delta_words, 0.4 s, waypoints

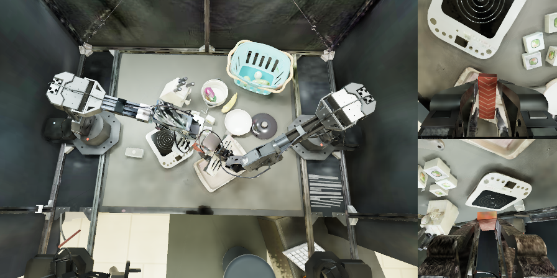R -16 873 205, -66 65 39, -52 -1 -86, 24. L -57 878 229, 0 100 0, 48 0 88, 24. Camera 1020, 1 96 27, 100 -1 0

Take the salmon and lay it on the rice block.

R right 0 open 19 L right 0 tipaway 0 close 12
